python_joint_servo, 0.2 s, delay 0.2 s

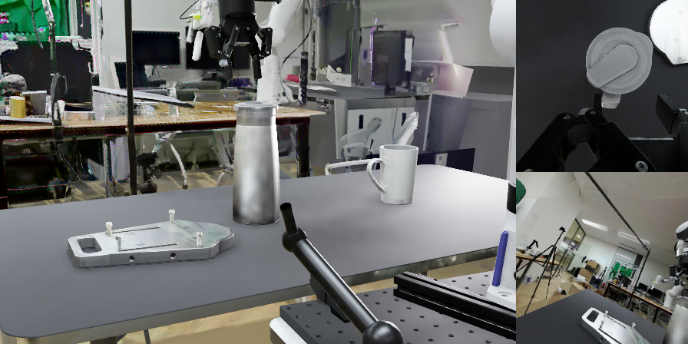R joints 22 32 -9 -74 8 93 6, 623 191 289, -23 -2 -97, -10 99 0, 60. Camera -591 623 338, 92 -35 -19, -36 -93 0
arm.servo_j([0.392, 0.552, -0.161, -1.297, 0.133, 1.615, 0.108])
arm.gripper.move(0.060)

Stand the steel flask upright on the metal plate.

arm.servo_j([0.390, 0.567, -0.172, -1.330, 0.150, 1.663, 0.136])
